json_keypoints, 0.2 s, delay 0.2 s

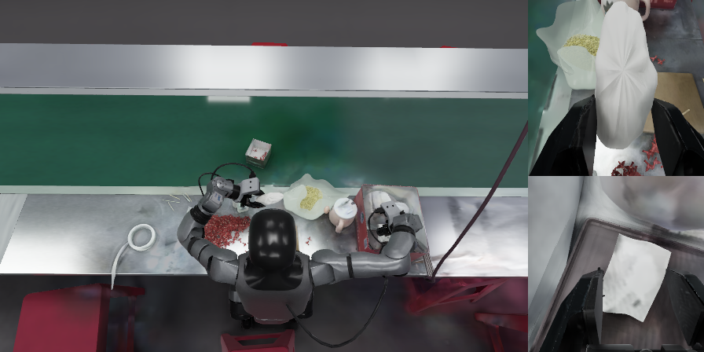R 183 -403 95, 20 6 -98, 28 -96 -1, 46. L 254 38 178, 2 -82 -57, -100 -4 1, 38. Camera -183 35 1167, 47 0 -88, 2 -100 1
{"right": {"points": [159.2, -411.1, 212.2, 173.5, -371.6, 95.0, 191.9, -435.0, 94.5]}, "left": {"points": [251.6, 136.2, 246.7, 225.4, 36.6, 178.5, 283.6, 38.9, 177.7]}}

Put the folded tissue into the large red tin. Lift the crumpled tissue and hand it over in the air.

{"right": {"points": [149.8, -412.9, 236.4, 171.9, -363.0, 121.9, 195.6, -441.8, 121.7]}, "left": {"points": [251.4, 135.9, 246.8, 238.0, 36.9, 178.4, 270.7, 38.2, 177.9]}}
